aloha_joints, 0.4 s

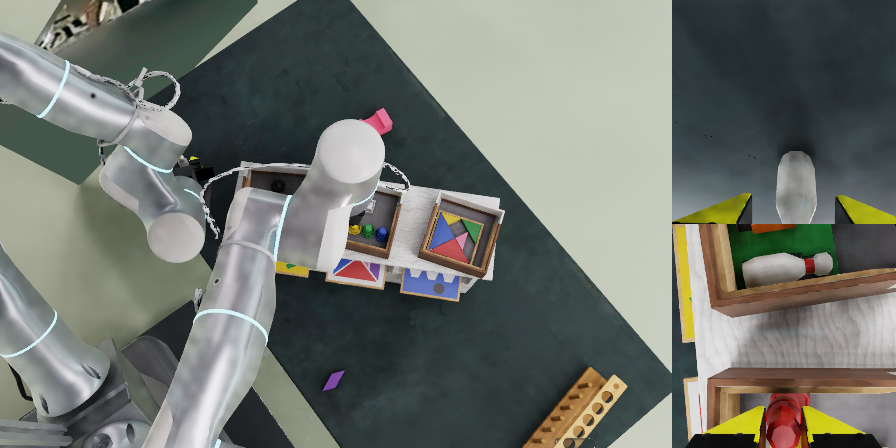R joints 63 -58 -33 89 -5 24 -88, 607 7 212, -6 9 -99, 77 64 1, 15. L joints -27 -33 19 120 87 14 42, 431 357 45, 26 62 -74, -93 37 -2, 36. Camera 362 -313 1533, 17 23 -96, 81 -59 0
[-0.472, -0.583, 0.325, 2.095, 1.525, 0.250, 0.725, 0.42, 1.105, -1.018, -0.577, 1.559, -0.084, 0.414, -1.539, 0.18]

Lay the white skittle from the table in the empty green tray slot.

[-0.437, -0.618, 0.339, 2.081, 1.556, 0.277, 0.716, 0.43, 1.093, -1.031, -0.578, 1.570, -0.083, 0.435, -1.540, 0.00]
